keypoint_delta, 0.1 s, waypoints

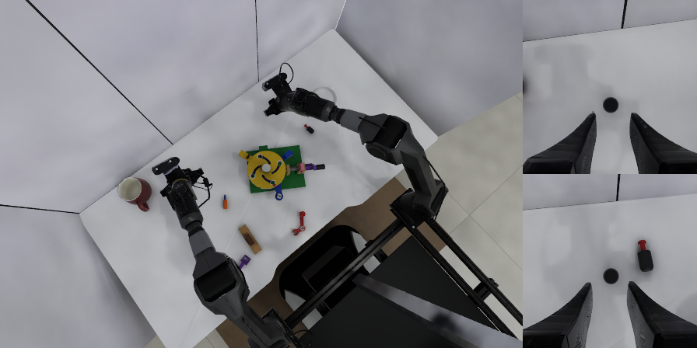R 53 952 451, -28 87 40, 83 0 56, 32. L -267 953 184, -25 87 42, 86 0 51, 31. Camera 1022, 0 98 20, 100 0 0

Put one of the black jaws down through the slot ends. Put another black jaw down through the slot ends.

R494520509496500500504500504 L493519511502498505494498499
